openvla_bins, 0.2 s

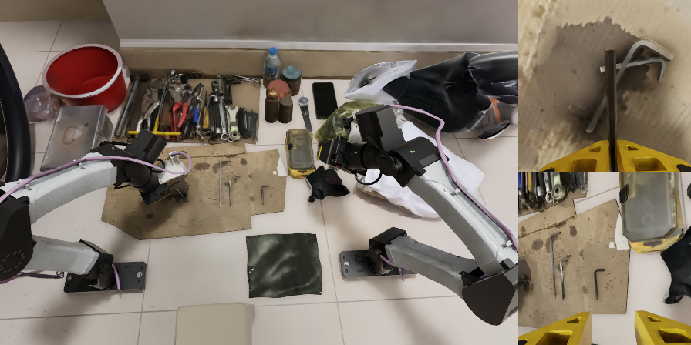R 172 -39 773, -47 -3 88, 85 27 46, 24. L -278 52 883, 10 31 95, 56 77 -31, 4. Camera 863, 1 -49 -87

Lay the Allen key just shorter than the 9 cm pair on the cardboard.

110 131 133 121 90 139 66 144 121 120 156 155 149 3
